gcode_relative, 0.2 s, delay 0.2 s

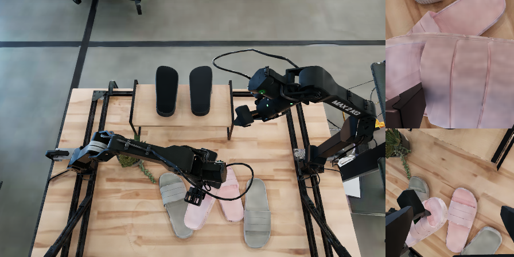R 57 -151 342, 5 45 -89, 42 -82 -39, 79. L -93 -33 154, -1 -32 -95, -93 35 -11, 60. Camera -303 15 1047, 43 0 -90, 0 -100 0

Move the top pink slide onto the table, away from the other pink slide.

T1 G91 G1 X0.0 Y0.0 Z0.0 A0.0 B0.0 C0.0 S79.8
T2 G91 G1 X-6.5 Y9.6 Z-0.9 A1.2 B-1.2 C-4.1 S35.3
